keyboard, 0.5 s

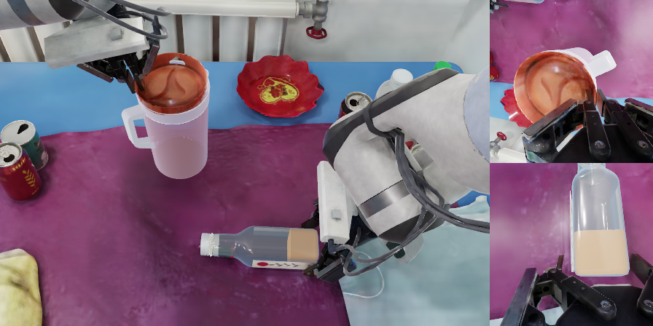R 144 822 402, -52 85 1, 3 1 100, 88. L -151 604 589, 22 97 4, -97 23 -11, 11. Camera 849, 4 81 58, 100 -4 0

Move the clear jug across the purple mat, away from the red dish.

L> a17 r24 s54 e5 x11
